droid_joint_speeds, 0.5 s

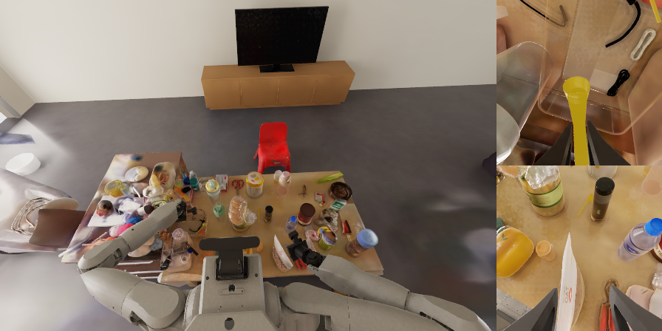R joints -46 -111 88 152 -77 -12 -20, 299 -273 304, 63 33 -71, 46 -89 0, 45. L joints 64 66 -88 -100 -9 54 64, 539 396 158, 11 25 -96, -95 -25 -17, 14. Camera -50 -58 1395, 64 -1 -77, -3 -100 -2

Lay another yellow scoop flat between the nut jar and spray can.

[0.00, 0.00, 0.00, 0.00, 0.00, 0.00, 0.00, 0.49, -0.11, 0.00, 0.13, -0.01, -0.09, 0.00, 0.08, 0.92]
